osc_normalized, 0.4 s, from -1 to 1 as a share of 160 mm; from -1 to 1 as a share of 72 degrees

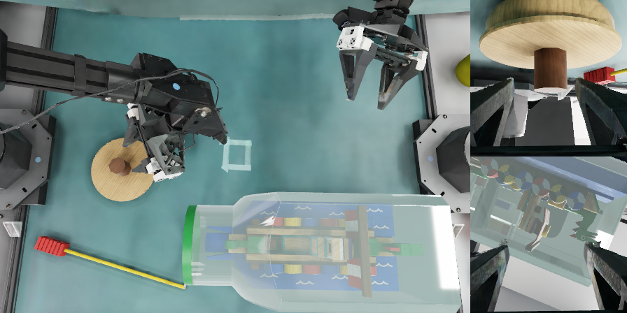R 90 -225 157, -89 23 -40, -7 -92 -39, 60. L 1 190 73, -27 66 -70, -93 -38 -1, 47. Camera -126 4 667, 21 -1 -98, 1 -100 1

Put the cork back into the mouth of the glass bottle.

[0.000, 0.000, 0.000, 0.000, 0.000, 0.000, -0.83, 0.002, -0.001, 0.005, 0.000, 0.000, 0.000, -0.46]
